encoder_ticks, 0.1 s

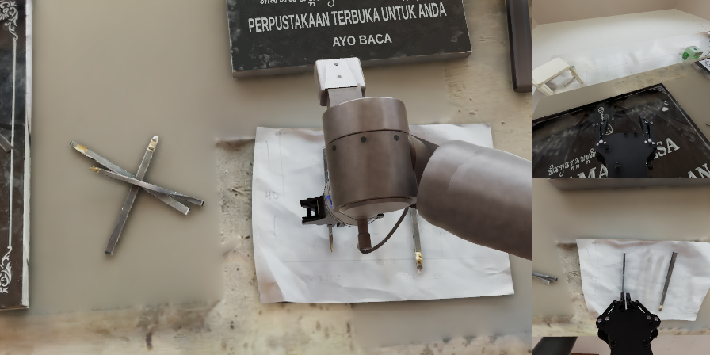R joints 93 68 -125 -119 143 31 -57, 280 -270 24, -1 0 -100, -1 -100 0, 3. L joints 7 20 -20 -117 3 54 -41, 475 342 138, 80 -20 -57, -26 -96 -2, 70. Camera 150 -172 757, 24 -3 -97, -6 -100 1
3105,2826,625,691,3681,2400,1397,3,2128,2277,1823,716,2084,2660,1583,70

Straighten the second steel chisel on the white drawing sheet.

3080,2824,659,707,3679,2412,1393,0,2128,2277,1823,716,2084,2660,1583,70
